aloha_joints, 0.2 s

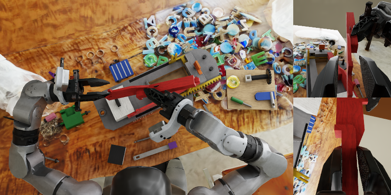R joints -84 -73 32 -34 11 14 51, 272 -3 229, 53 74 -41, 12 41 90, 17. L joints -55 75 -13 7 -83 36 -70, 279 107 231, 10 -99 6, -98 -9 17, 24. Camera 117 -2 846, 23 1 -97, 4 -100 0
[-0.961, 1.307, -0.225, 0.128, -1.446, 0.627, -1.220, 0.30, -1.462, -1.277, 0.563, -0.600, 0.199, 0.239, 0.885, 0.21]

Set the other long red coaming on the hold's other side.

[-1.020, 1.299, -0.247, 0.102, -1.432, 0.656, -1.196, 0.29, -1.462, -1.277, 0.563, -0.600, 0.199, 0.239, 0.885, 0.00]
